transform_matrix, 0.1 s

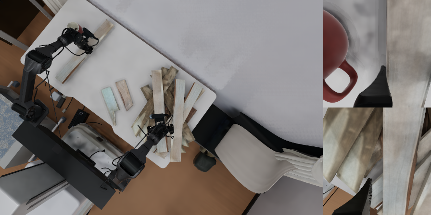R 334 -333 134, -1 1 -100, 65 -76 -2, 99. L 471 367 42, -1 0 -100, -6 -100 0, 65. Camera 356 -325 1443, 7 5 -100, 59 -81 0
right matrix: 0.757 0.653 -0.012 0.334 0.653 -0.757 0.013 -0.333 -0.001 -0.018 -1.000 0.134; gripper: 0.099
left matrix: 0.998 -0.059 -0.005 0.471 -0.059 -0.998 0.005 0.367 -0.005 -0.004 -1.000 0.042; gripper: 0.065

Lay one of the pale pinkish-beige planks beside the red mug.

right matrix: 0.759 0.651 -0.010 0.335 0.651 -0.759 0.012 -0.333 0.000 -0.016 -1.000 0.134; gripper: 0.100
left matrix: 0.998 -0.054 -0.009 0.469 -0.054 -0.999 0.006 0.367 -0.010 -0.005 -1.000 0.040; gripper: 0.025
